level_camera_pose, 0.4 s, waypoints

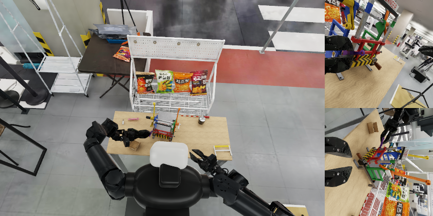R 233 1217 388, -58 42 70, 77 0 63, 22. L -68 1288 549, 94 29 19, -13 80 -58, 10. Camera 1408, 2 85 52, 100 -3 0
R558804347442542570577500563022 L483822387594529519487580442010

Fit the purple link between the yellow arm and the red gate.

L483821389592539508481560423000
